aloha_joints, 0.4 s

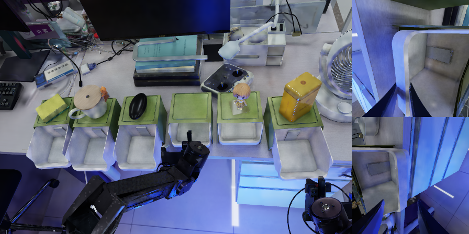R joints 36 43 15 -13 26 111, 238 -217 83, 78 5 -62, -62 -5 -78, 45. L joints -38 102 47 12 -29 -114, 383 110 54, 78 0 -63, 63 -1 78, 18. Camera 13 7 852, 51 19 -84, 8 -98 -17
[-0.657, 1.773, 0.821, 0.203, -0.513, -1.988, 0.21, 0.629, 0.756, 0.260, -0.227, 0.447, 1.940, 0.52]

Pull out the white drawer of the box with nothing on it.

[-0.748, 1.672, 0.698, 0.183, -0.583, -2.070, 0.17, 0.629, 0.756, 0.260, -0.227, 0.447, 1.940, 0.52]
